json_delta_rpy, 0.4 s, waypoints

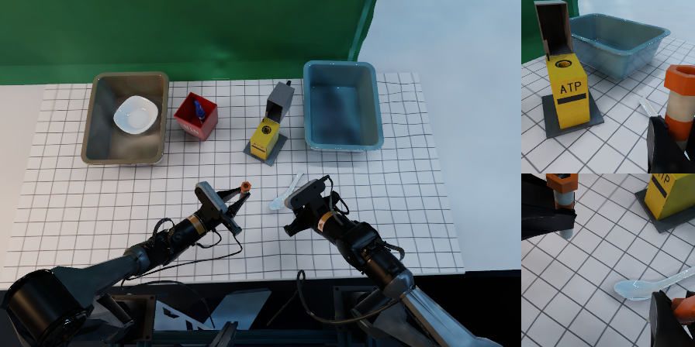R 249 -130 161, 56 39 -73, 56 -83 -2, 15. L 275 -2 145, 60 -76 -24, -79 -62 0, 16. Camera 73 -32 878, 33 -2 -94, -3 -100 1

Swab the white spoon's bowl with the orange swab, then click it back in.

{"right": {"position": {"x": -2.5, "y": -4.3, "z": -3.0}, "rotation": {"roll": 0.4, "pitch": -1.6, "yaw": -0.7}, "grip": 0.00}, "left": {"position": {"x": -1.9, "y": 1.2, "z": -6.7}, "rotation": {"roll": 1.1, "pitch": 0.7, "yaw": 0.0}, "grip": 0.00}}
